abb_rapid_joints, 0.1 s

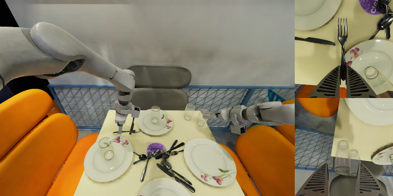R joints 58 -82 -141 -101 -92 11 3, 634 -386 147, 70 19 -69, -27 96 0, 91. L joints -55 11 143 -76 -64 45 -42, 541 202 82, -3 21 -98, -99 -12 0, 16. Base. Camera 54 19 692, 81 2 -58, 2 -100 0
T_ROB_R: MoveAbsJ [57.9,-82.3,-140.7,-100.6,-91.9,10.9,2.7], vmax, fine, tool0;
T_ROB_R: g_MoveTo 90.9;
T_ROB_L: MoveAbsJ [-55.0,11.0,143.1,-75.9,-63.7,45.3,-42.4], vmax, fine, tool0;
T_ROB_L: g_MoveTo 15.6;
Set_base [0.0,0.0,0.0];

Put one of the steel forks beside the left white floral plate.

T_ROB_R: g_MoveTo 92.2;
T_ROB_L: MoveAbsJ [-53.3,13.9,147.5,-70.5,-57.0,35.2,-46.4], vmax, fine, tool0;
T_ROB_L: g_MoveTo 11.1;
Set_base [-0.1,0.0,0.0];
